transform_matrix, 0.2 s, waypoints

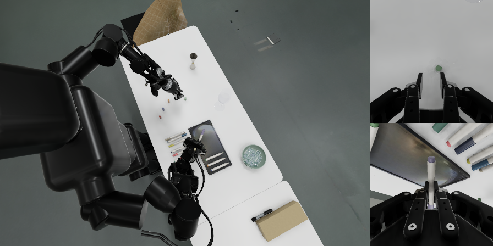R 397 -136 74, 54 35 -77, -63 77 -10, 11. L 429 174 77, 44 -9 -89, -19 -98 1, 30. Camera 266 -243 1012, 11 25 -96, 91 -41 0
right matrix: -0.557 -0.632 0.539 0.397 -0.537 0.769 0.348 -0.136 -0.634 -0.095 -0.767 0.074; gripper: 0.011
left matrix: 0.879 -0.191 0.437 0.429 -0.168 -0.982 -0.091 0.174 0.446 0.006 -0.895 0.077; gripper: 0.030

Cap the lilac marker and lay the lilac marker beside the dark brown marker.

right matrix: -0.749 -0.491 0.444 0.371 -0.420 0.871 0.254 -0.155 -0.512 0.004 -0.859 0.077; gripper: 0.004
left matrix: 0.880 -0.189 0.436 0.426 -0.170 -0.982 -0.081 0.180 0.443 -0.003 -0.896 0.074
